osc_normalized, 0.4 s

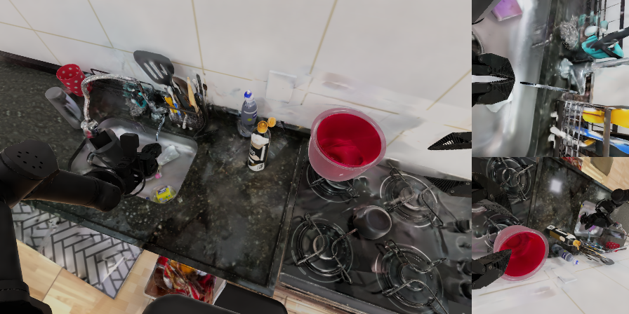R 494 -301 367, 20 65 -73, 96 3 28, 59. L 530 463 -27, 81 15 -57, 18 -98 1, 0. Camera 163 8 815, 44 14 -89, 31 -95 0

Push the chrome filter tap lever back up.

[0.000, 0.000, 0.000, 0.000, 0.000, 0.000, -0.27, 0.038, 0.000, 0.019, 0.000, 0.000, 0.000, 1.00]
